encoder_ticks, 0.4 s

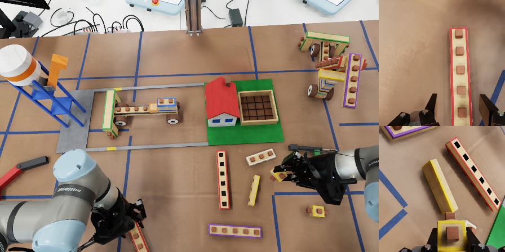R joints 57 -94 142 -115 -54 176, 363 -258 74, 7 66 -75, 59 58 57, 32. L joints -90 -79 -142 -71 79 154, 209 187 63, -38 -20 -90, -46 89 0, 52. Camera 192 -19 828, 41 5 -91, 0 -100 -5
2696,976,3669,736,1435,4054,32,1022,1148,434,1237,2950,3806,52

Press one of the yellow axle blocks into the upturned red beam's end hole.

2739,999,3671,686,1473,3867,0,1040,1171,419,1233,2954,3817,52
